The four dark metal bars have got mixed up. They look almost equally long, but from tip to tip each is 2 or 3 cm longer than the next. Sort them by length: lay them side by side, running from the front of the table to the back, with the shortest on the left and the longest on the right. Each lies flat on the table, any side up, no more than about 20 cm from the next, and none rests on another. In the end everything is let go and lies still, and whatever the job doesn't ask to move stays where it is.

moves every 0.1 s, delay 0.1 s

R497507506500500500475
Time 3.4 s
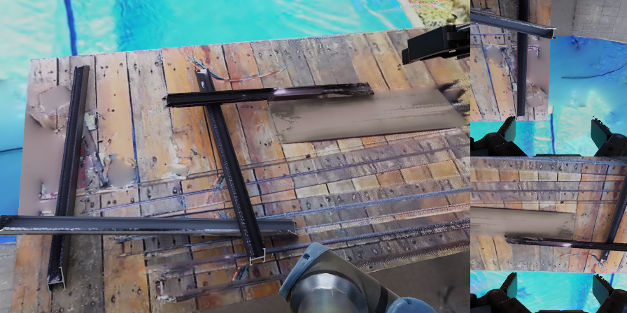C563 R580587339493587549402504480087 L400593303489588545402498479087

R494513512500499500475
R486529526498493499477
R481540535497488497493
R475549542494478495500
R475549542493471494500
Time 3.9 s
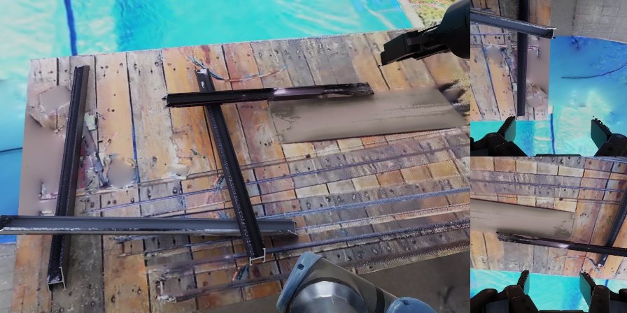C563 R575598349490588546405505470062 L400593303489588545402498479087

R477547541491464492500
R478545539491462492500
R479544538490461491500
R479545537490460492500
R479546537490460491500
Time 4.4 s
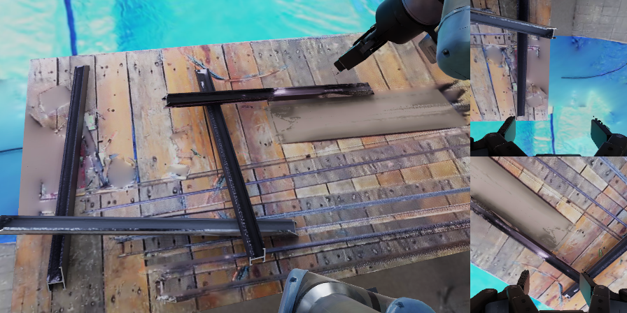C563 R564619367482595525436507424062 L400593303489588545402498479087

R480546536490460492500
R480547535490461491500
R481548534490461492500
R481554534491465492500
R482558535492468493500
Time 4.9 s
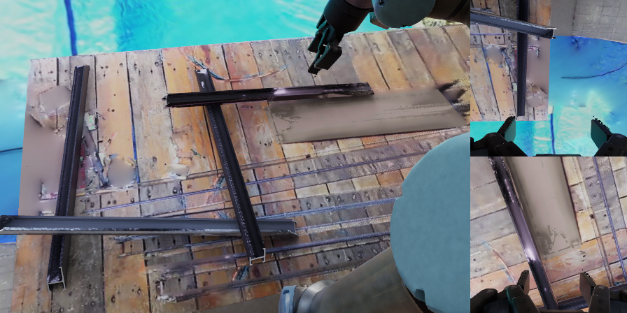C563 R555640382488599499493498400062 L400593303489588545402498479087

R484562530495478495500
R486562527497486497500
R491549516499495499500
R495537508
R499516502
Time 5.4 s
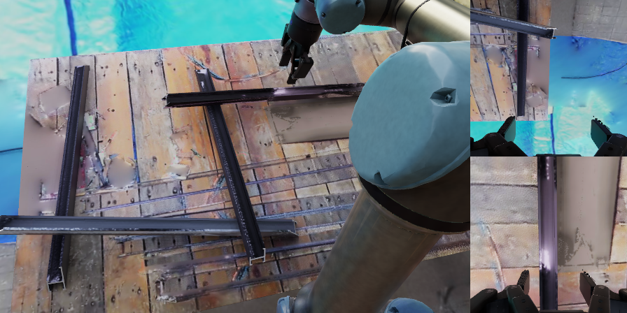C563 R549665394495599490519492402062 L400593303489588545402498479087

R499508500
hold
hold
R499509500
R498517500
R497531499500499500500
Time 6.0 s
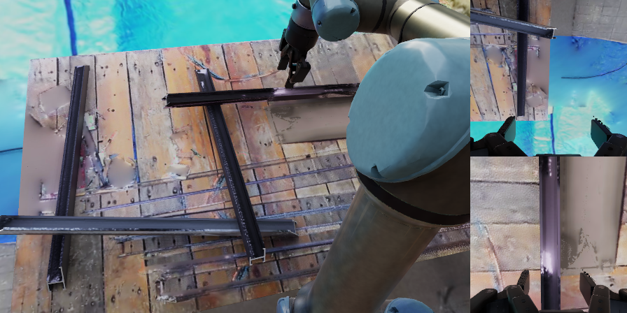C563 R549669394495599491519492402062 L400593303489588545402498479087

R496537499
R497535498
R498527498
R499517498
R499513499
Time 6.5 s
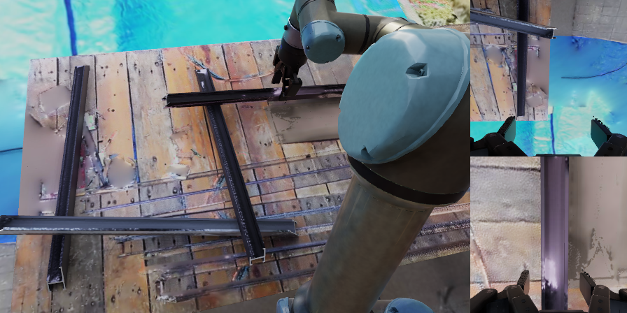C563 R548683393495599491520492402062 L400593303489588545402498479087

R499506500500499500460
R499504499500499500460
R500501499500499500460
R500501500500500500460
R500496500500500500466
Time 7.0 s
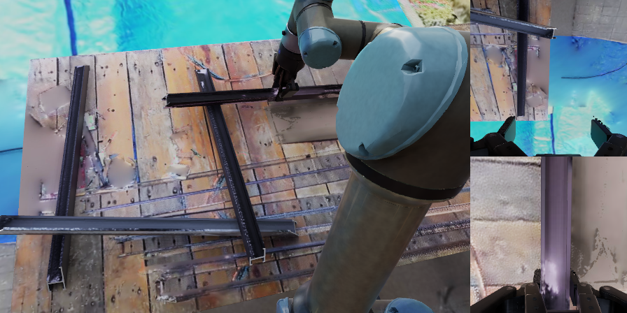C563 R548685393495599491521492403033 L400593303489588545402498479087

R500492500500500500466
R500483500500500500466
R500476502
R500477502
R500483501
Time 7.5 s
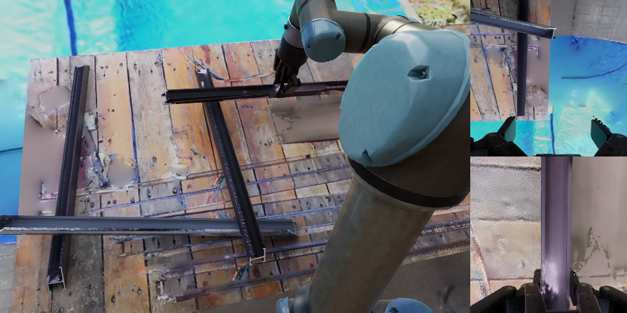C563 R548680393495599490521491403033 L400593303489588545402498479087

R500491501
R500495501
R500498501
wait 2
R507495497
R515491493500501500490
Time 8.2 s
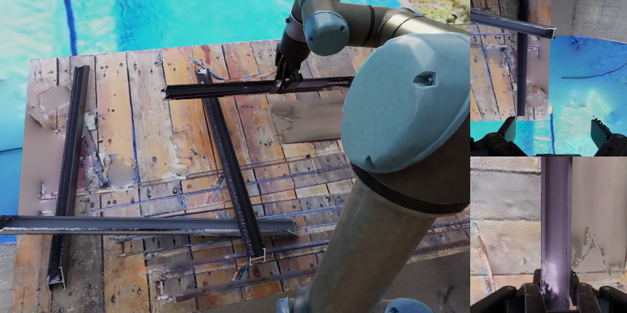C563 R548677393495599490521492403033 L400593303489588545402498479087

R530492486500512499490
R539497482500522498490
R540501482501533498490
R534502485501535498490
R528503487501537498490
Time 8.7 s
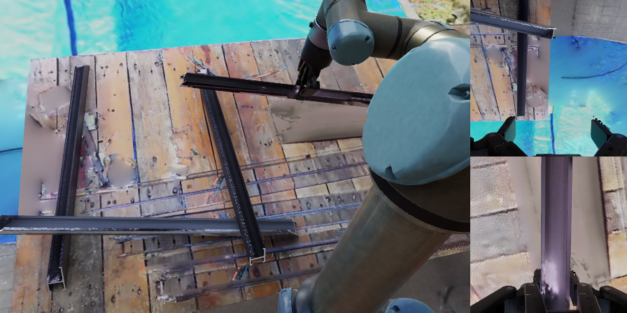C563 R561675387495600492493492401034 L400593303489588545402498479087

R527503488501537497490
R526503488501537497490
R527503488501537497490
R527503488501537497490
R527503488501537497490
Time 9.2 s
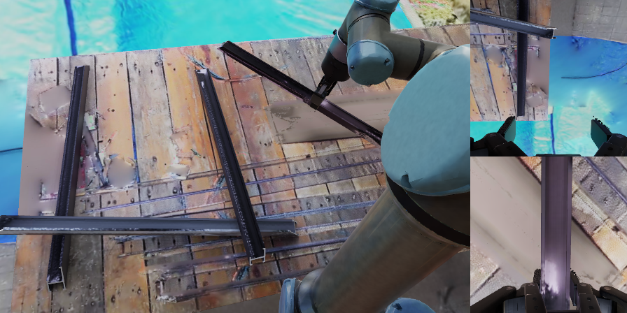C563 R573676381496600497439495421034 L400593303489588545402498479087

R527503488501537497490
R528504487501537498490
R536506484501535498490
R544508480500534498490
R549517478500521498490
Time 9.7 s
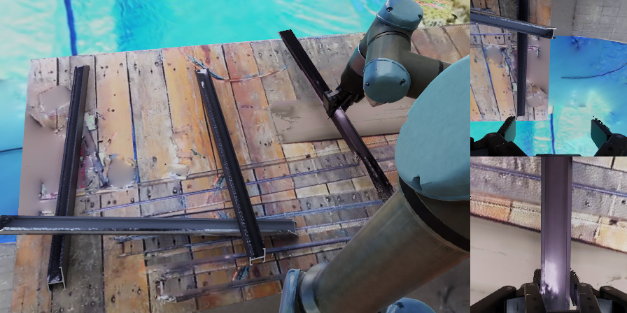C563 R587678375499600500406499466034 L400593303489588545402498479087

R547524478500510499490
R533527484
R520525490
R506519497
R503515498
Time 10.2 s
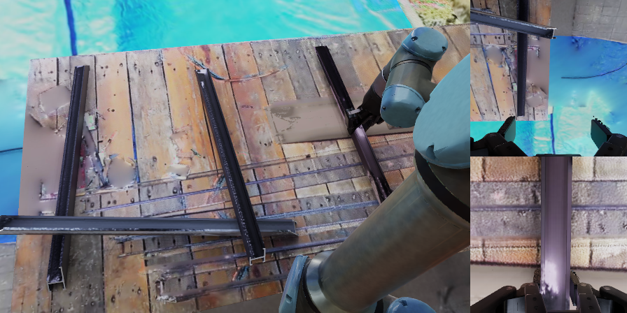C563 R602688368500600500402500479033 L400593303489588545402498479087

R500508500
R500504499
hold
hold
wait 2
R500500500500500500533
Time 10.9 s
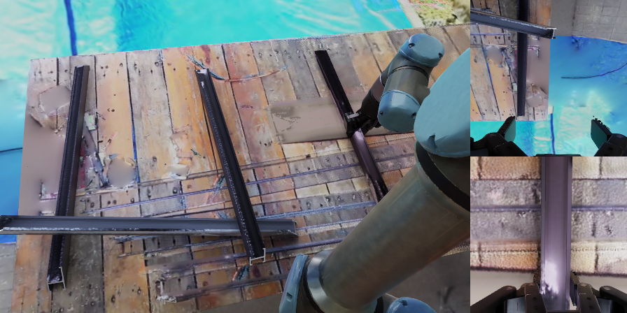C563 R603690368500600500402500479034 L400593303489588545402498479087

R500500500500500500533
R500492500500500500533
R500485500500500500524
R496466500500500500512
R493454499
